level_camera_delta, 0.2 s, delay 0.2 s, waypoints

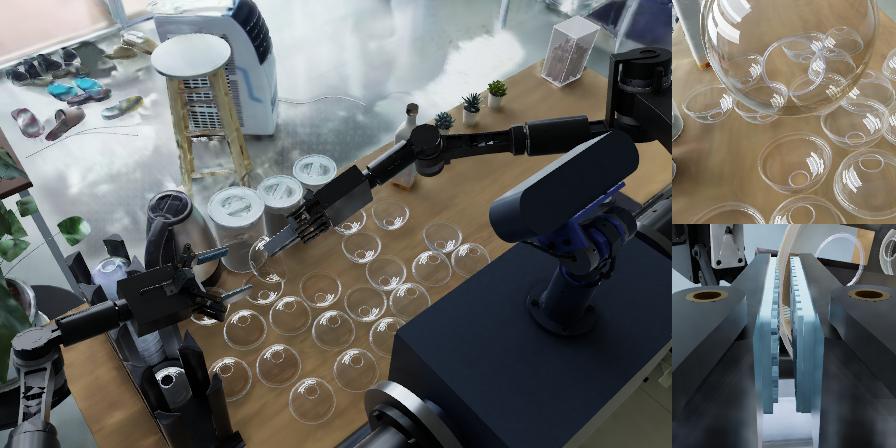R -112 812 676, -81 33 -48, 18 92 35, 4. L -176 839 644, 79 22 57, 54 18 -82, 83. Camera 1114, 0 74 67, 100 0 0

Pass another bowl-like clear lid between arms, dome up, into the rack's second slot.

R498497497500500500499 L505502501497498486501
